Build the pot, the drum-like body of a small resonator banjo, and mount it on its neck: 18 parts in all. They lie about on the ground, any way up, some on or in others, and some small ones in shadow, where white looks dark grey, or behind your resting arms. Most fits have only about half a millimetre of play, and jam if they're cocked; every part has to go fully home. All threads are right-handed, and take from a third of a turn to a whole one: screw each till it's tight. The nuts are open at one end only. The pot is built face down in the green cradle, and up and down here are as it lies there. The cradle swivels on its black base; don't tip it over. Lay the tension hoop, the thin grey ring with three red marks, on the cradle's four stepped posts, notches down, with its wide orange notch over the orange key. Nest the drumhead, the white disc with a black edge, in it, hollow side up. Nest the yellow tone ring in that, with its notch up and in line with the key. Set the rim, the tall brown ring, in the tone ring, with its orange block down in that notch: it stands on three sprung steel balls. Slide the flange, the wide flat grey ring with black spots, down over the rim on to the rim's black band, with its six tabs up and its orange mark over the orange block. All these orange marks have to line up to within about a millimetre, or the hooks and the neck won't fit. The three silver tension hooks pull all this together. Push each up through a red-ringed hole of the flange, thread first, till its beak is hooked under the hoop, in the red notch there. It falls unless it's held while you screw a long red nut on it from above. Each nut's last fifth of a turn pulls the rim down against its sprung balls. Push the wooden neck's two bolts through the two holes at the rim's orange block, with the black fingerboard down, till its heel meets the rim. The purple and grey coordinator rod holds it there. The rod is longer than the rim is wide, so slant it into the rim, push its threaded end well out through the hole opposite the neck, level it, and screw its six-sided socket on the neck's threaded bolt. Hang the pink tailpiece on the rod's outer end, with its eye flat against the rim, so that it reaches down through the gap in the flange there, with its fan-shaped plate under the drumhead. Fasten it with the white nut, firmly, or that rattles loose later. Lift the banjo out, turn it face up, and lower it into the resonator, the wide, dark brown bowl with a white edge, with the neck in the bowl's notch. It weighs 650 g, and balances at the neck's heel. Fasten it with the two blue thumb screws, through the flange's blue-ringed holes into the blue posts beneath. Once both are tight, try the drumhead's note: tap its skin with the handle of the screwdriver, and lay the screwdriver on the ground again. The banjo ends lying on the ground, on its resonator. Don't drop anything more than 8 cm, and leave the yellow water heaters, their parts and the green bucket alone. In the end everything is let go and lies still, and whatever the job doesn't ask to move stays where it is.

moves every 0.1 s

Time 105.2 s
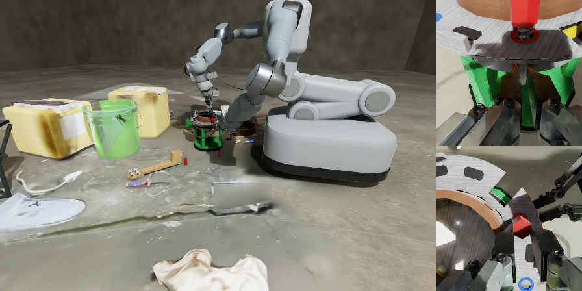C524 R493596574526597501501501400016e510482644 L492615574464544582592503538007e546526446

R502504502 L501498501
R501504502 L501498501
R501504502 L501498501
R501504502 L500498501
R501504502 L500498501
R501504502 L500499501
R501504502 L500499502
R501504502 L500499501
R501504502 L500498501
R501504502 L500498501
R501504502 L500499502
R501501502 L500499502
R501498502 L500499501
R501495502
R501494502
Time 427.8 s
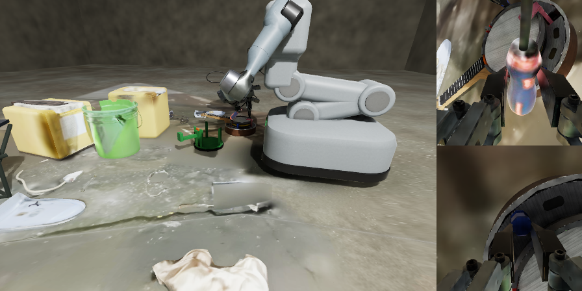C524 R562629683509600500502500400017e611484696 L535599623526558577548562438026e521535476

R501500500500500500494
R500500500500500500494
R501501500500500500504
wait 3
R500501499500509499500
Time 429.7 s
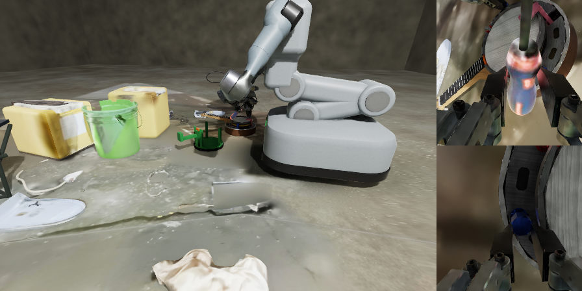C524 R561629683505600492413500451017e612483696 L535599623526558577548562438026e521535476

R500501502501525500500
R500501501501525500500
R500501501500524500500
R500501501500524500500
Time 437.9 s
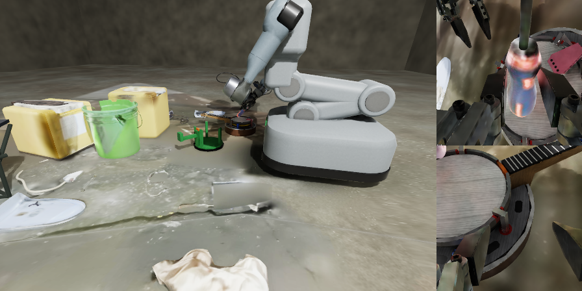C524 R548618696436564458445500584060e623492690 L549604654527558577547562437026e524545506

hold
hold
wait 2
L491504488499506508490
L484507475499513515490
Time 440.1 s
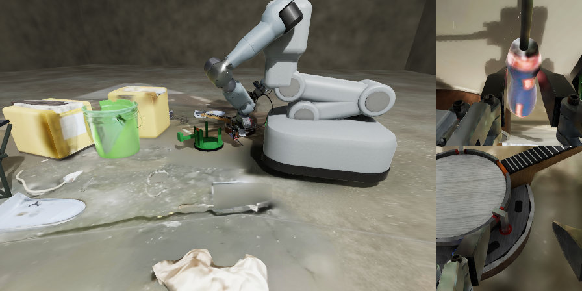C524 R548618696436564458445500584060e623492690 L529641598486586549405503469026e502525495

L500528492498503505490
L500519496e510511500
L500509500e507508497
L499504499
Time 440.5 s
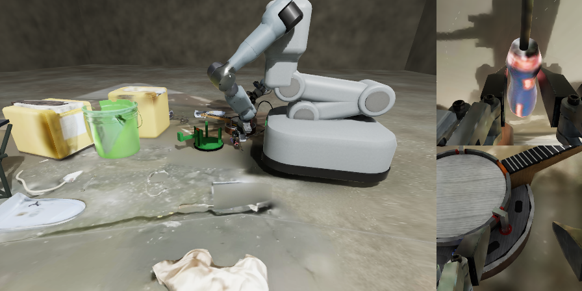C524 R548618696436564458445500584060e623492690 L529649596484586548404498472026e506529497

L498501499
L498501500
hold
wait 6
L500500500500500500518
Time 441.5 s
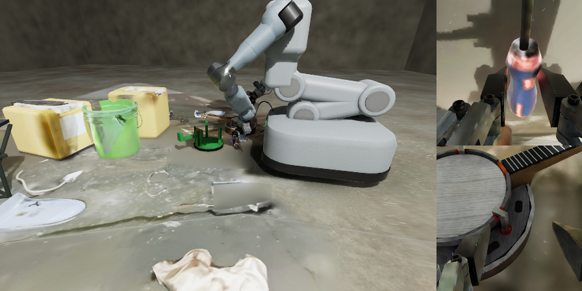C524 R548618696436564458445500584060e623492690 L528649596484586548404498471026e506529497

L500500500500500500518
L500500500500500500516
L500500500500500500506
hold
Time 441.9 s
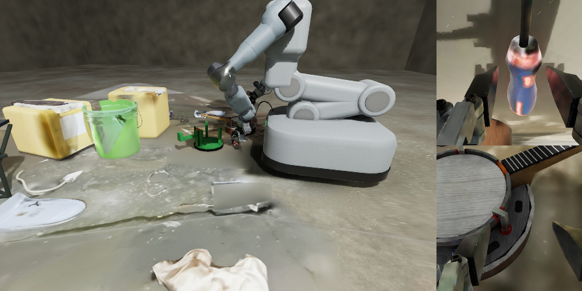C524 R548618696436564458445500584060e623492690 L528649596484586548404498471043e506529497

hold
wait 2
L502491495
L503483490
L504476488
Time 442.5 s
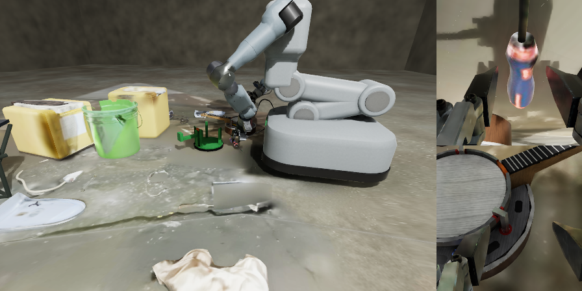C524 R548618696436564458445500584060e623492690 L529646594484586548404498471043e505528494

L505473489
L506468489500500499510
L506465489500500499510
L505466491501500499513
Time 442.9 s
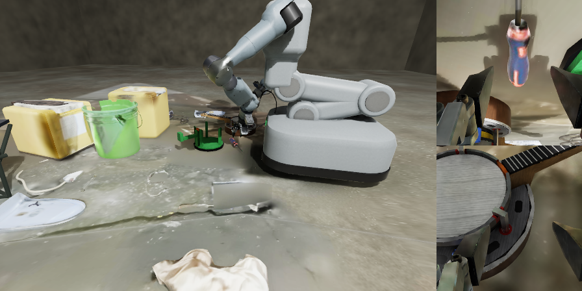C524 R548618696436564458445500584060e623492690 L530635589484586548404498471051e502522488

L505468492501501499508
L502481495500500500505
L501492499
hold
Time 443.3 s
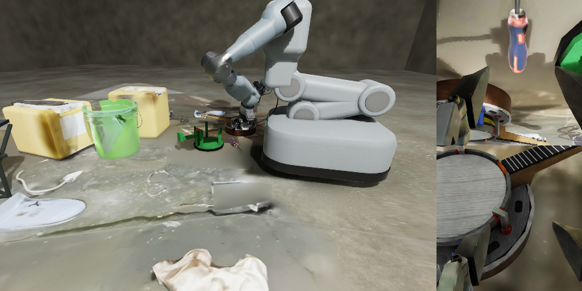C524 R548618696436564458445500584060e623492690 L531627587484586548404498471058e501518484

hold
hold
hold
hold
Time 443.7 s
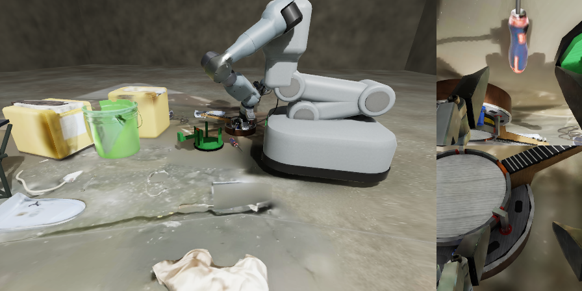C524 R548618696436564458445500584060e623492690 L531627587484586548404498471058e501518484

hold
hold
hold
hold
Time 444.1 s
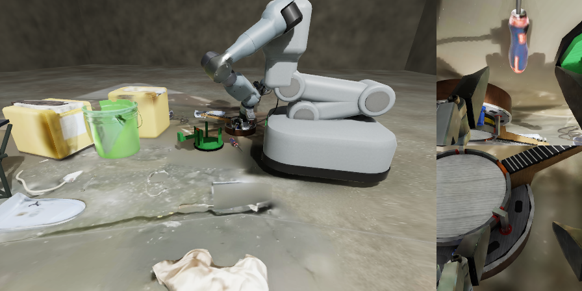C524 R548618696436564458445500584060e623492690 L531627587484586548404498471058e501519484

hold
hold
hold
hold
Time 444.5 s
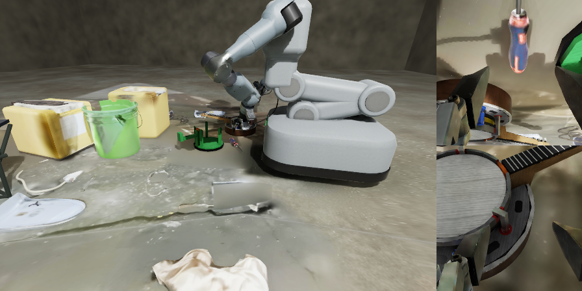C524 R548618696436564458445500584060e623492690 L531627587484586548404498471058e501519484

done
